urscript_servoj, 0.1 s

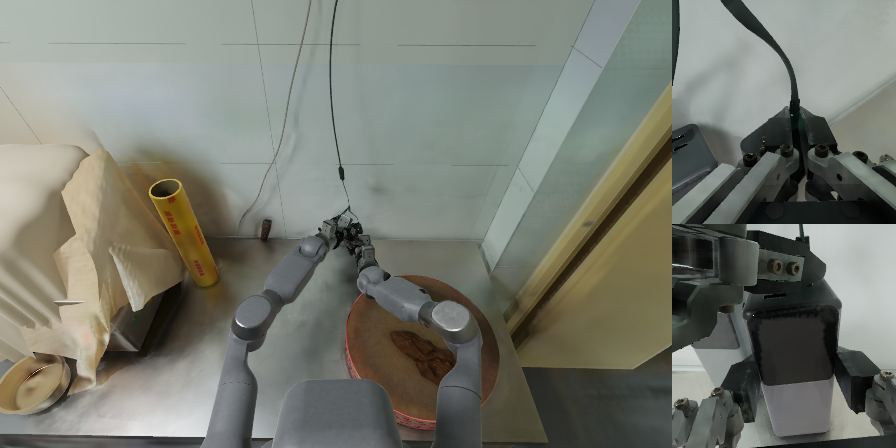R joints -154 -73 93 54 111 11 24, 877 -66 81, 94 16 -29, 17 -99 0, 52. L joints 157 89 -108 -26 -92 6 14, 889 -78 138, 75 -57 -33, -61 -79 0, 8. Camera -65 -1 1121, 70 1 -72, 2 -100 0
servoj([-2.6938, -1.2675, 1.6174, 0.9394, 1.9460, 0.1856, 0.4221]) # right
rq_move(105) # right
servoj([2.7320, 1.5525, -1.8892, -0.4527, -1.6075, 0.0977, 0.2426]) # left
rq_move(233) # left

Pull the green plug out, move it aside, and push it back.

rq_move(223) # right
servoj([2.7443, 1.5578, -1.8791, -0.4400, -1.6009, 0.1058, 0.2558]) # left
rq_move(255) # left
